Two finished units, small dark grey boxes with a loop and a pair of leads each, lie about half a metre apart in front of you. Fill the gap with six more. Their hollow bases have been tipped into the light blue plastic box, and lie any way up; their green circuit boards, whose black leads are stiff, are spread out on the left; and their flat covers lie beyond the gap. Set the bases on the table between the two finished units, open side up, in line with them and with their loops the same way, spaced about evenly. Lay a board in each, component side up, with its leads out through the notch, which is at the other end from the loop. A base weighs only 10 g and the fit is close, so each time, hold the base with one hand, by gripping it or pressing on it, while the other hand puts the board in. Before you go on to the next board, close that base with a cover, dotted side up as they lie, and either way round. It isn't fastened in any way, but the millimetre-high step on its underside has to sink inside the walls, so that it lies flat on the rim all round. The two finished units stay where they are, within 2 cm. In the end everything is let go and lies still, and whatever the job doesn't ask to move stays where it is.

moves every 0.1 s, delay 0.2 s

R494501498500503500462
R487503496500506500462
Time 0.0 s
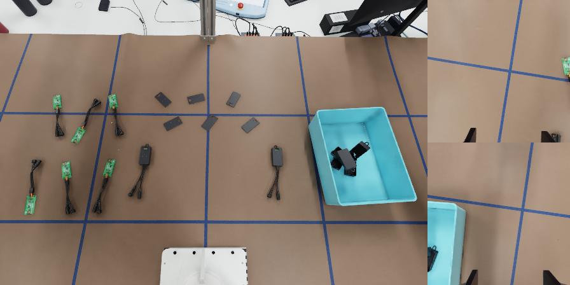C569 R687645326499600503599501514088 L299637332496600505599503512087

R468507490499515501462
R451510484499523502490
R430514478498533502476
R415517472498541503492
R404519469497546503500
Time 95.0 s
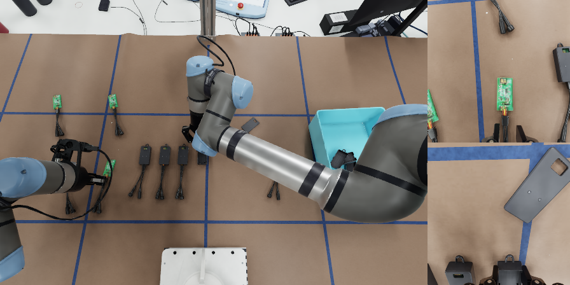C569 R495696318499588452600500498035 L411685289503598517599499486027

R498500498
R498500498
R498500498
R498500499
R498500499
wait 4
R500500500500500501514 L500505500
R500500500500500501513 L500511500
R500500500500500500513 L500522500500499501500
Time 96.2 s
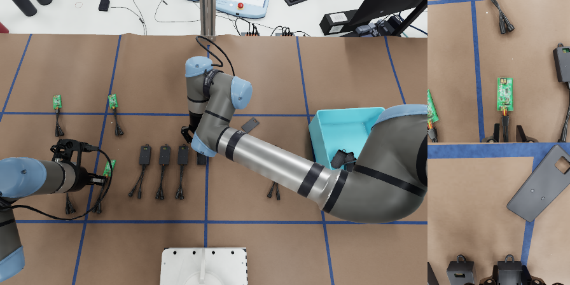C569 R494696317499588452600500498035 L411685289503598517599499486027

R501500500500501500513 L500531500
R502501500500501500511 L500532500
R502501500 L501529500
R502495500 L501523500
R502490500 L501518500
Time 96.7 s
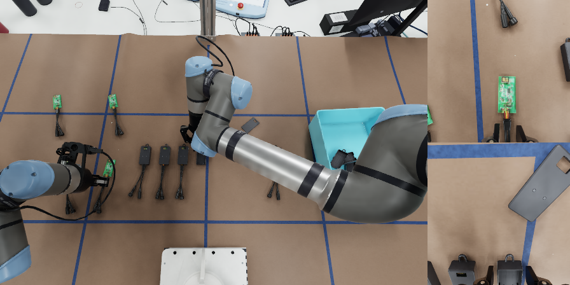C569 R494696317499588452600500498049 L411691289502599517599500487027

R502476499503500500500 L501511500
R503464498505500499500 L501507500
R503465494517500499500 L501503500
R503471490527500499500
R503479486532501499500
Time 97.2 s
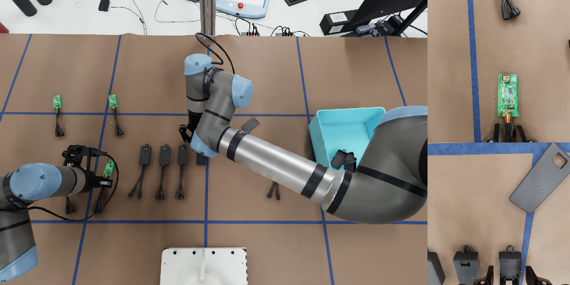C569 R493691317499589454600500498049 L411696289502599517599500487027

R502485483535501500500
R501488486532501500500
R501490487529501500500
R501492491522501500500
R501494493516500500500
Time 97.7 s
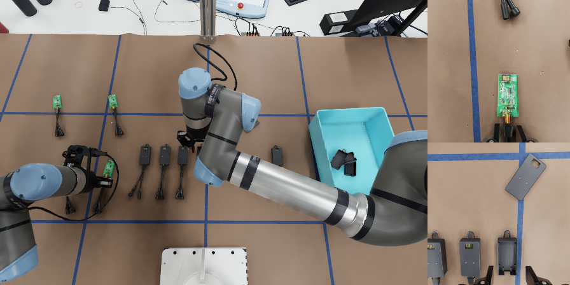C569 R494685313500598483600499498049 L411696289502599517599500487027

R501496496510500500500
R502498497506500500500
R502499499503500500500
R502500499
hold
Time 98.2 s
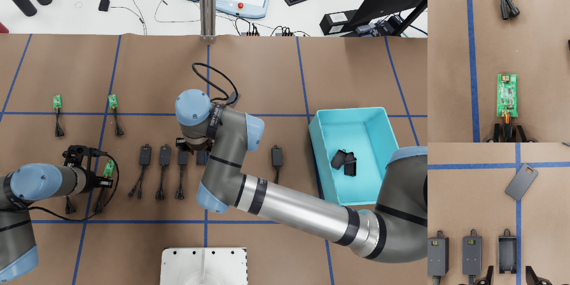C569 R494683311500600499600500498049 L411696289502598517599500487027

hold
hold
hold
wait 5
R499501503500498503460 L500500500500499500472
R499502505499496506460 L500500500500499500472
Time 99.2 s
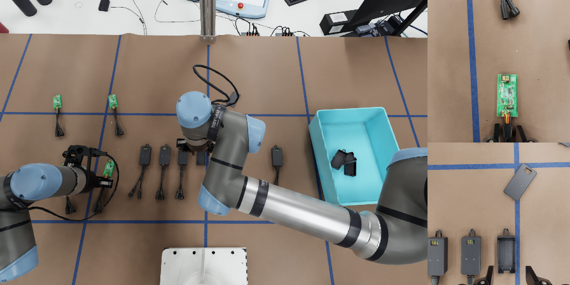C569 R494683311500600500600500498049 L411696289502598517599500487027

R498506512498490513460 L500500500500500500472
R498509520497486519490 L500500500
R498512525495481525467 L500500500500500500486
R498513529495478529482 L500500500500500500488
R498513530494476531492 L500494500500500500488
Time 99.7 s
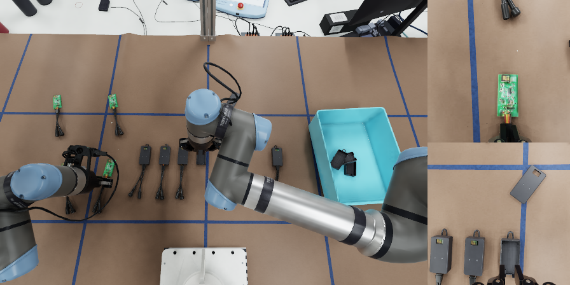C569 R493684313491600498600509504013 L411696289502599517599500488012

R498513531494476532492 L500487500500500500488
R499517527495479528500 L502470500
R501521523496482524500 L504453501
R501522516497488517500 L528452505500499499490
R501521510499492511500 L552456509500497499490
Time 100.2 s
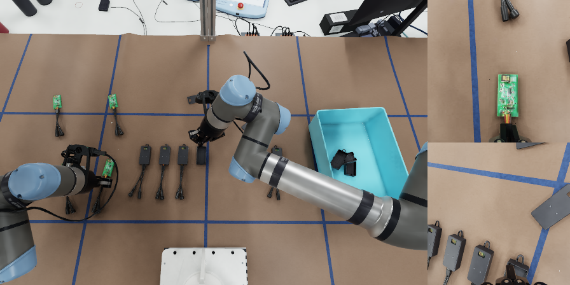C569 R492689321463592487589539525000 L411694289502599517599500487012

R501517506499496506500 L576466512500496499490
R500513504500498503500 L593475515500496499490
R500509503 L603484516500495500490
R499507502 L609492516500495500490
R499504502 L610501517500495500490
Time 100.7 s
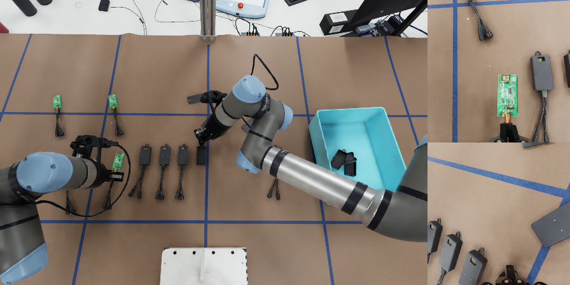C569 R493695324454587482581550531000 L427682291502599517600500490012

R499502501 L611507517500495500490
R499502501 L605512516500495500490
R500502501 L600515515500496500490
R499502501 L586515513500496500490
R500502501 L574514511500497500490
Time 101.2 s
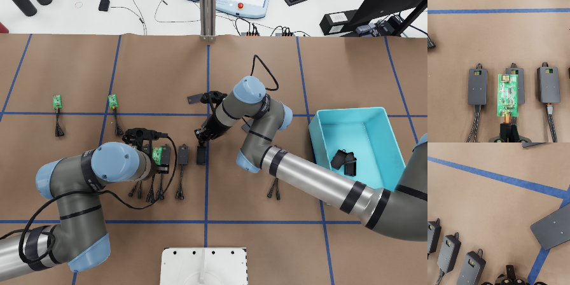C569 R492696324453586482580550531000 L460683296501599517600500495012

R500502501 L556511508
L542508506
R500502501 L527505504
R500502501 L516503502
R500502501 L508501501
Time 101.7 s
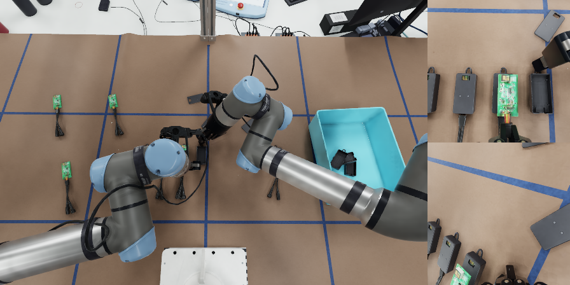C569 R492696324453586482581550531000 L480687299501599517600500498012

L504501500
hold
hold
hold
hold
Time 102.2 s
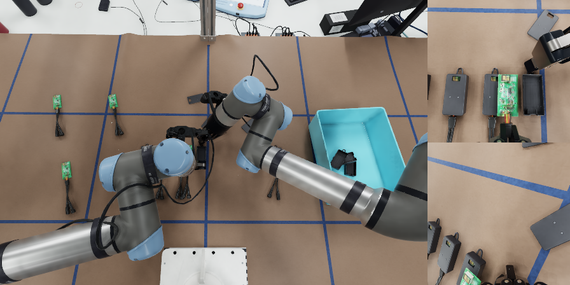C569 R492696324453586482580550532000 L483688299501599517600500498012

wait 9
L504500501501499498490
L509500501501499496490
L519501502502499491490
L529503503503499486490
L533505504503500484490
L534505504503500483490
L526506502502500486490
L517508501502500490490
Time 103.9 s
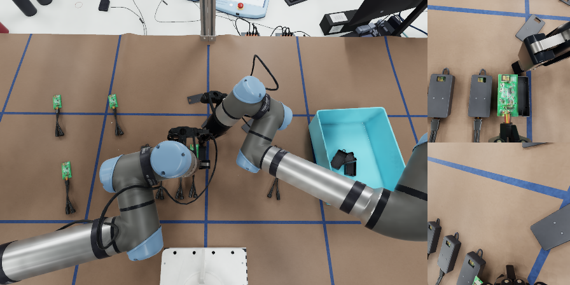C569 R492696324453586482580550531000 L490688300511598519599489499012

L509508499501500494490
L504508499501500497490
L501508499
L499507499
L499507499
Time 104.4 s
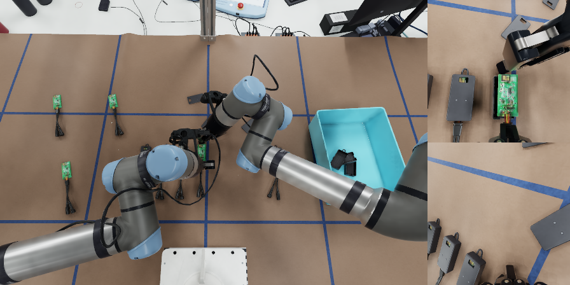C569 R492696324453586482580550531000 L495689300521596521598479499012

L498506499
L498506499
L498506499
L498506499
L498505499
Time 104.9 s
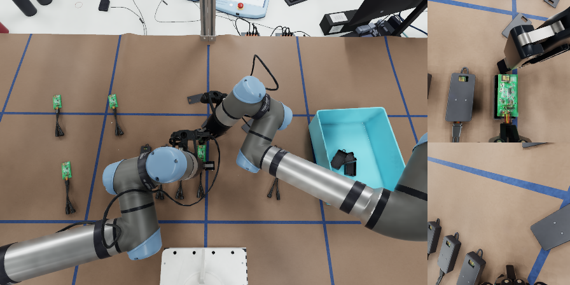C569 R492696324453586482580550531000 L495691300521595521598479498012

L498505499
L498505498
L498505498
L498506498
L498506499
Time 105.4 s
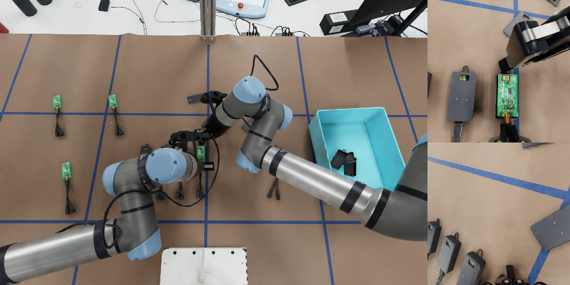C569 R492696324453586482580550531000 L495692300521595521598479498012

L499505499499500500490
L499505500497500500490
L499504500496500500490
L499503500494500501490
L500502502494499502490
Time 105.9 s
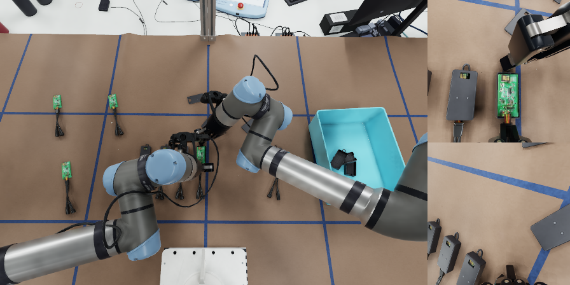C569 R492696324453586482580550532000 L494693299521596521598479499012

L500502502494499506490
L501501502495500510490
L500501502497500509490
L500501502498500507490
L500500502499500504490
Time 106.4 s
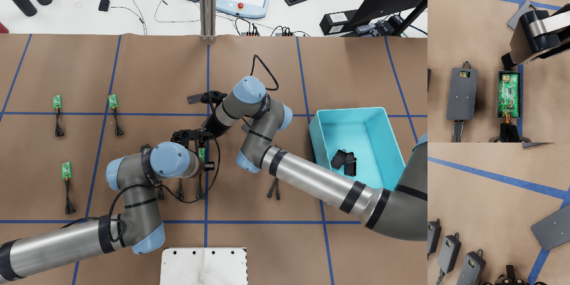C569 R492696324453586482580550532000 L494694299517597515598482500012

hold
hold
hold
hold
hold
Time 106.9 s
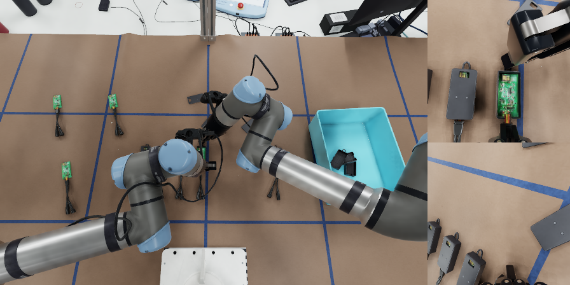C569 R492696324453586482580550532000 L494694299513598514599487500012

hold
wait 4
L500500499500500500514
L500500499500500500514
L500500499500500500514
L500500499500500500514
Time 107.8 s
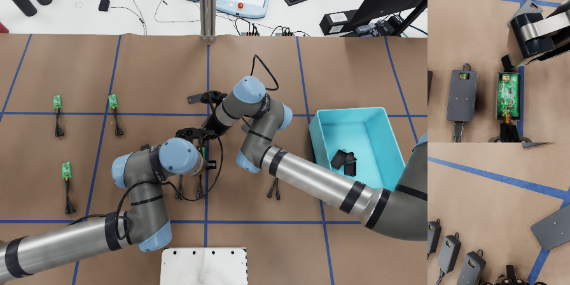C569 R492696324453586482580550532000 L494694300513598514599487500012

L500500499500500500507
hold
R504496502 L500494499
R508491504 L500488499
R524479509 L499470504500502501500
R540469513 L498455509500505501500
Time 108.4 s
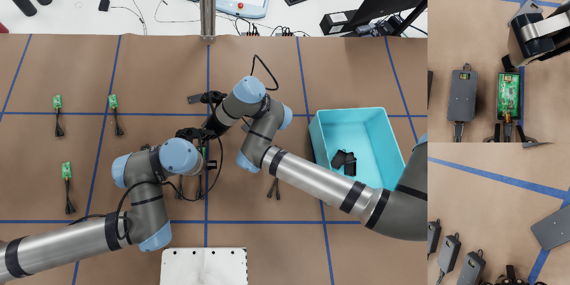C569 R492696324453586482580550531000 L494693299513598514599487500025

R560459517 L493455535500518504500
R576453518499501499500 L490459558500530506500
R590451513498505495500 L487469580499541508500
R598452506496510491500 L484478594499549509500
R604455495494517485500 L482487602499553509500
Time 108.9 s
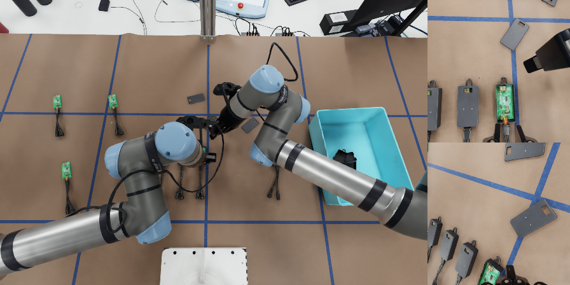C569 R505687328454587482581550531000 L493683306511599512599490488025

R606458486492522481500 L482493606498555509500
R608461479490526477500 L482500608498556508500
R609463474489528475500 L482506608497556508500
R609464472489530474500 L482510602497553507500
R609464471489530474500 L483513596497550506500
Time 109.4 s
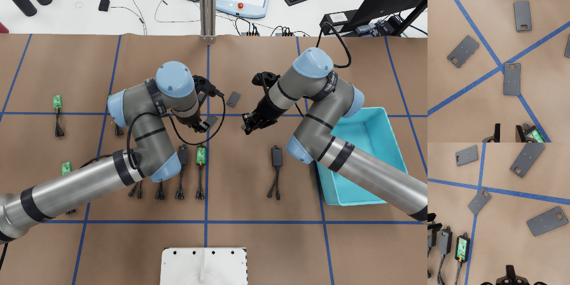C569 R536674326464592483592538513000 L488680335506600506579499438025

R610466470489531474500 L485512582497543505500
R610468470489531473500 L487511571498537504500
R612477471490532473500 L490508553498528503500
R613485473491533472500 L493505540499520502500
R607500477493531473500 L496503526499513501500
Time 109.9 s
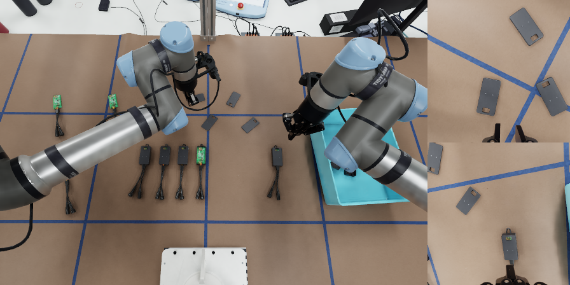C569 R568665317485597479597511480000 L484684362502600501540500408025

R600512481495530474500 L498501516499507500500
R586519485497525477500 L499500509500504500500
R573522489498522480500 L500499505
R555519492499516485500 L500498503
R541516495500512489500 L500498502
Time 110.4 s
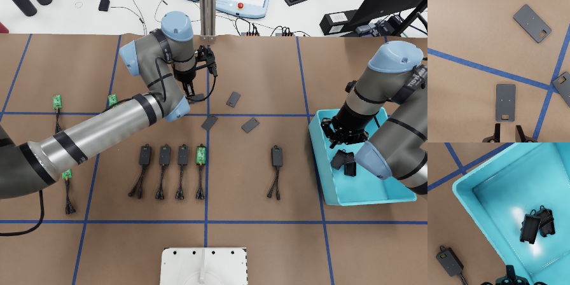C569 R599665310504596474586483451000 L483686370500600500527500404025

R527510497500508493500 L500498502
R516506499500505496500 L500498502
R509503500500502498500 L501498502
R505501500 L500498502
R503501501 L500498502
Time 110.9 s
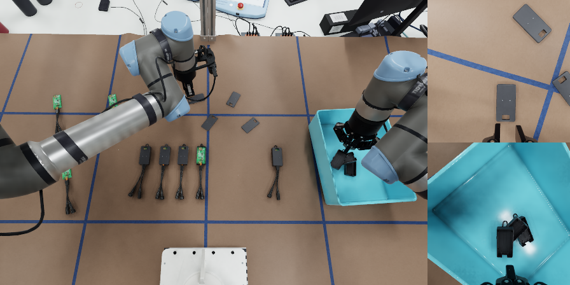C569 R611669308511595472577474441000 L483686370500600500527500404025

L501499501
hold
hold
hold
hold
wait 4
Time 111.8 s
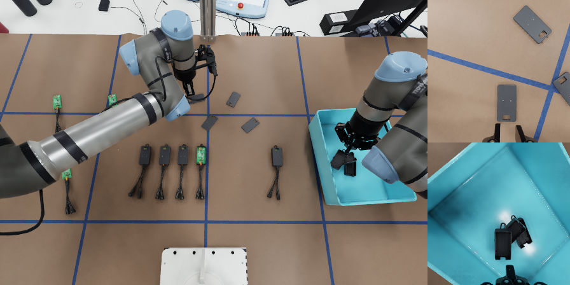C569 R612670308512595472576474441000 L483685370500600500527500404025

hold
R502504502500500500540 L503504501500500500518
R504509504500500500540 L507507502500500500518
R511522509500500500540 L514517503500500500518
R517534514500500500540 L520525504500500500518
R520541515500500500534 L518530502499500500505
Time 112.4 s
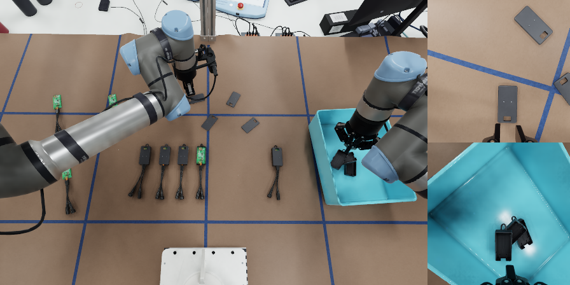C569 R612671309512595472576474441008 L483686371500600500527500404032

R521545515500500500519 L514532500
R517541509500500500509 L509527499
R512536503500501500509 L505522498
R507528499 L503516498
R504521496 L503512498
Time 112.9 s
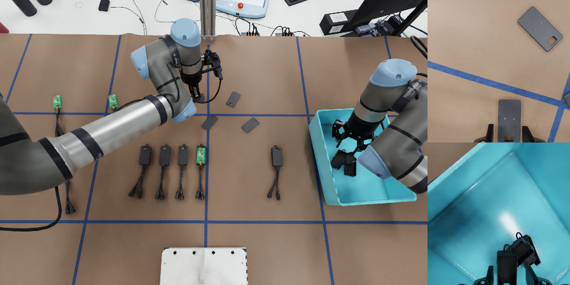C569 R617682313512596473576474441049 L487694372500600500527500404043

R503516496 L502508498
R502513495 L502505497
R502510496 L502503497
R502508496 L502502497
R501506497 L502502498
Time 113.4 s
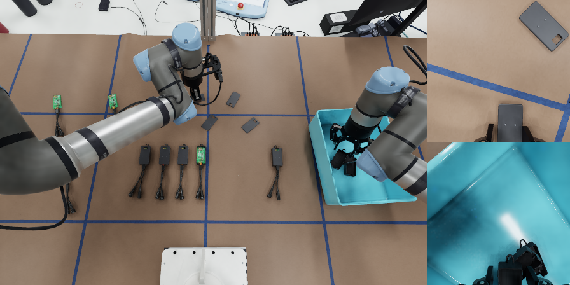C569 R619688313511596473576474440050 L488697372500600500527500404043

R501504497 L501502498
R501503498 L501502498
R501502498 L501502498
R501502498 L501501498
R500502498 L502501498
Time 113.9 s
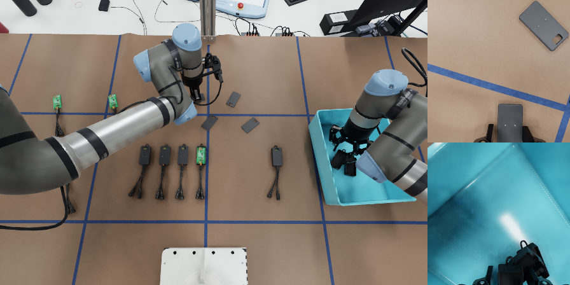C569 R619689312511596473576474440050 L488697372500600500527500404043

R500501498 L502501498
R500501498 L502501498
R500501498 L502501498
R500501498 L501501498
R500501498 L501501498
R501501498 L501501498
L501501498
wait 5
L498501500
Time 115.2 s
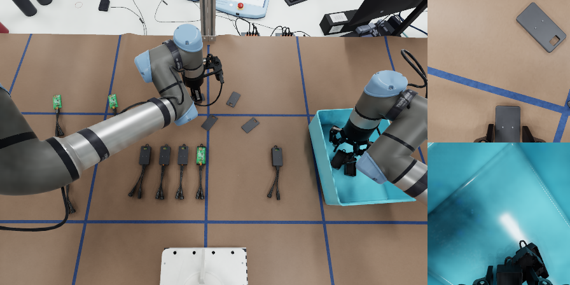C569 R619690311511595472576474440050 L489697372500600500527499404043

L498501501
hold
hold
hold
hold
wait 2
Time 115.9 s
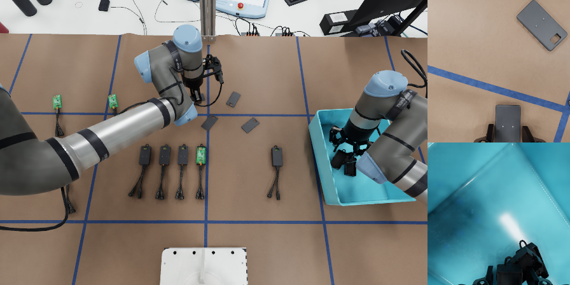C569 R619690311511595472576474440050 L488697372500600499527499404043

L501498501
R500500500500500500460 L501498500501500500460
R500500500500500500460 L501498500501500500460
R500500500500500500460 L501498500501500500460
hold
R500500500500500500465 L499500500500500500466
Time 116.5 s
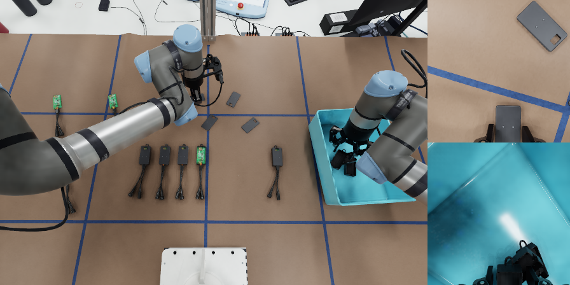C569 R619690311511595472576474440043 L488697372500600500527500404039

R500500500500500500465 L500500499500500500466
R500500500500500500465 L500501499499500500466
hold
hold
hold
hold
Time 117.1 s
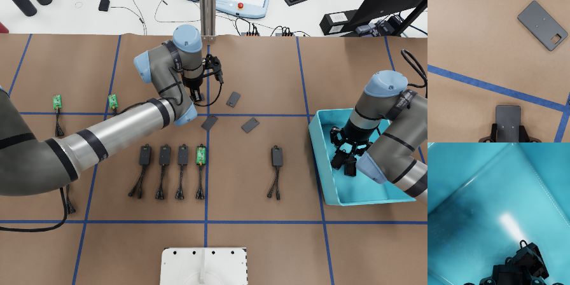C569 R619690311511595472576474440036 L488697372500600500527500404034

R500494501 L501493500
R499489501 L501486500
R500479501500499500490 L501471492500496500490
R500470501 L498458485500491500490
R499453501499494503490 L495458460500475500490
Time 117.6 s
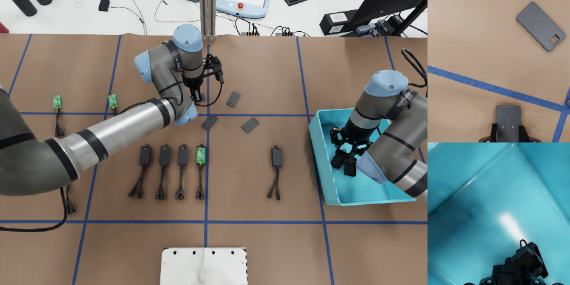C569 R619689312511595473576474440036 L488696371500600500527500404034

R499438501499489505490 L493462435500461500490
R481430501499483508490 L491472414500449500490
R463426502498477510490 L491481398500442500490
R440437503498475512490 L491490391500438500490
R422449504499474512490 L490497388500436500490
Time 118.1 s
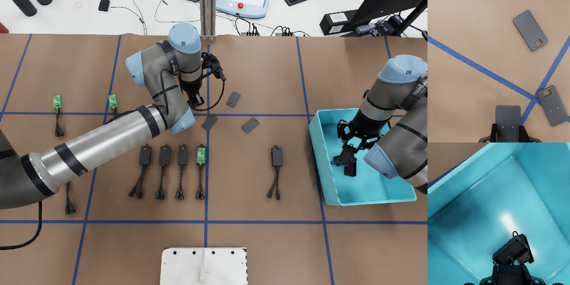C569 R617674312510596473581476447036 L487686358500600500553500415034

R416463504499476511490 L491503393500438500490
R414473503499478510490 L491508399500441500490
R423481502499481509490 L493510413500449500490
R432486502499484508490 L494510425500456500490
R448490501499488506490 L496509443500467500490
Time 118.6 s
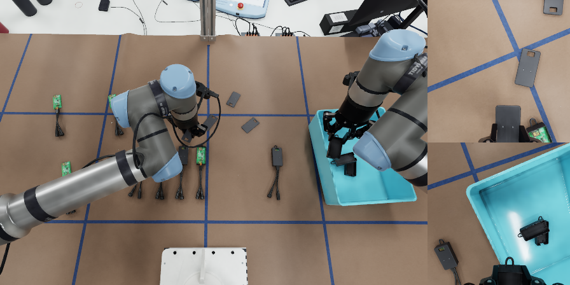C569 R596660314506596474594486470036 L484685326500600500593500464034

R461494501499492504490 L497507458500476500490
R475496500500495502490 L498505473500485500490
R485498500500497501490 L499503484500491500490
R492499500 L500501492500495500490
R496500500 L500501496
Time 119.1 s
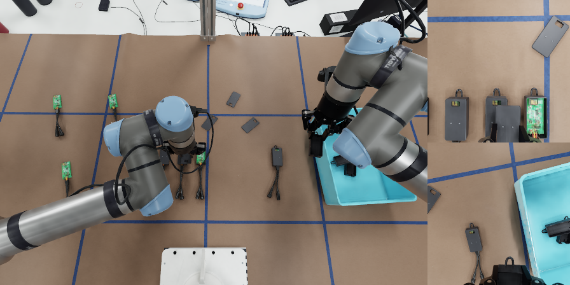C569 R581657314503596474598492481036 L482687309500600500600500497034

hold
hold
hold
hold
hold
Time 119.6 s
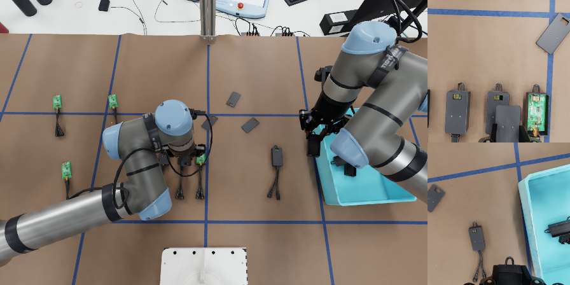C569 R580656314503596474598492482036 L482688308500600500600500500034

hold
L506501502
L510503503
L522505506
L531508508500501499490
L536509509
L537510509
L528510507
L520510505
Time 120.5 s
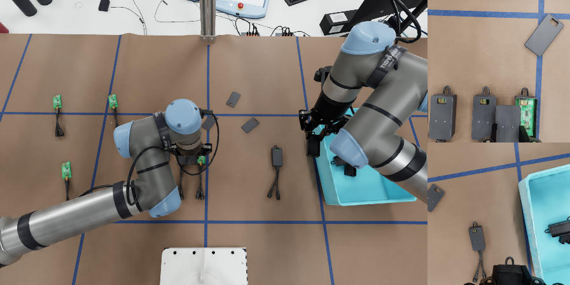C569 R580657314503596474598492483036 L488690310500600500600500500034

L512508503
L507507502
L504504501
L502502501
hold
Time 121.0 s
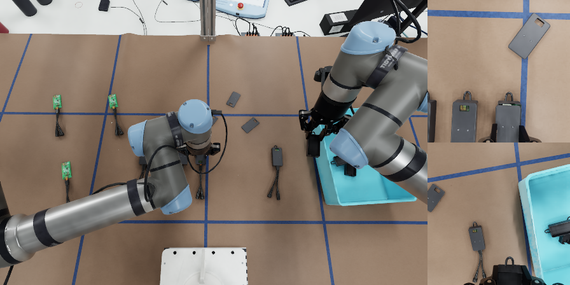C569 R580657314503596474598492483036 L494692311500600500600500499034

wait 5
L500501500
hold
L500502500
L500503500
L500502500
L500502500
hold
hold
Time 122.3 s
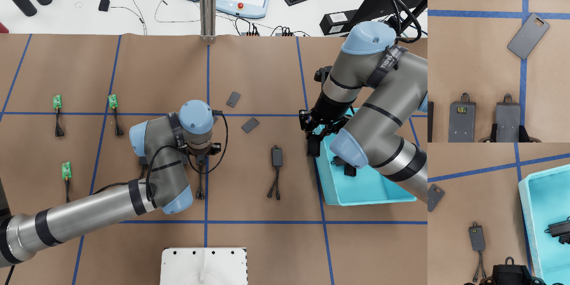C569 R580657314503596474598492482036 L495693311501600500600499499034

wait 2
L500500499500500500514
L500500499500500500509
L500500499500500500509
L500500499500500500509
L499502499499501500507
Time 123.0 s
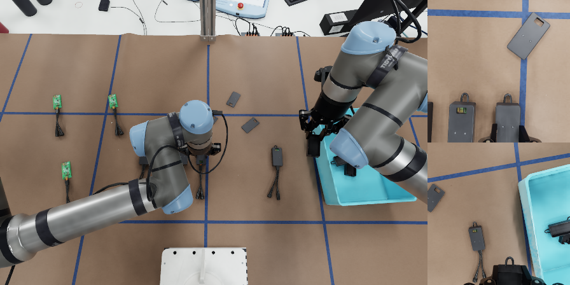C569 R580657314503596474598492482036 L495693311501600500600499499035

L499505500
L499506500
L500507500
L502505500
L503503500
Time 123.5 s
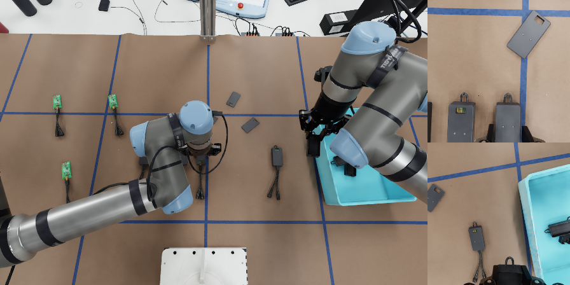C569 R580657314503596474598492482036 L495694311501600500600499499042

L504502500
L505501500
L504500500
L504500500
L503500500
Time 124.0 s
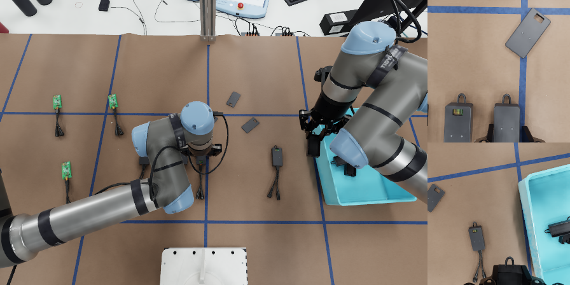C569 R580657314503596474598492482036 L495695311501600500600499498042

L502500500
L499499501
L496498501
L495491501
L495484500
L497481489
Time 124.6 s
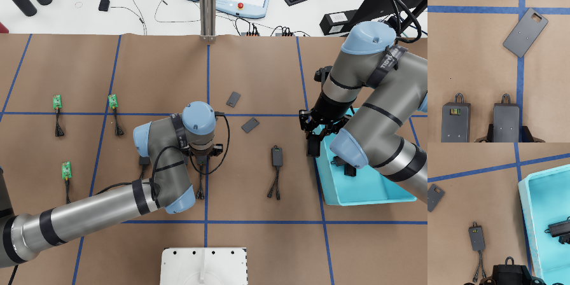C569 R580657314503596474598492482036 L496695311501600500600499498042

L500479479
L501484475
L502489473
L501493480
L500496488
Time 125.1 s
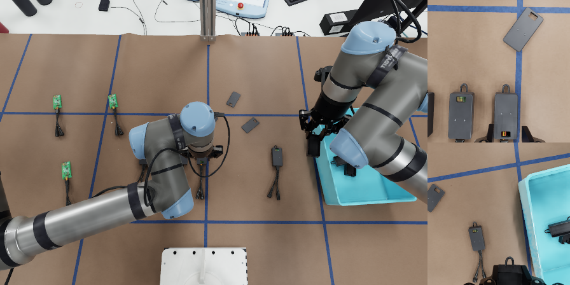C569 R580657314503596474598492482036 L496690307501600500600499498042

L500498493
L499499497
hold
hold
hold
